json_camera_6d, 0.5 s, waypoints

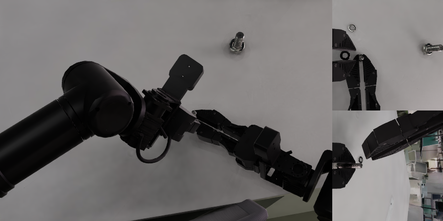R 68 19 1055, -79 -42 46, 57 -77 27, 9. L 39 16 1002, 23 3 97, 79 58 -20, 18. Camera 1033, 0 -33 -94
{"right": {"position": [0.068, 0.019, 1.055], "rotation": [-0.239, -0.474, -0.847, 0.571, -0.774, 0.272], "gripper": 0.009}, "left": {"position": [0.039, 0.016, 1.002], "rotation": [0.569, -0.816, -0.107, 0.791, 0.578, -0.200], "gripper": 0.018}}

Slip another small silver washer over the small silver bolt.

{"right": {"position": [0.067, 0.019, 1.055], "rotation": [-0.239, -0.474, -0.848, 0.572, -0.774, 0.271], "gripper": 0.000}, "left": {"position": [0.047, 0.013, 0.998], "rotation": [0.568, -0.813, -0.125, 0.787, 0.582, -0.208], "gripper": 0.012}}
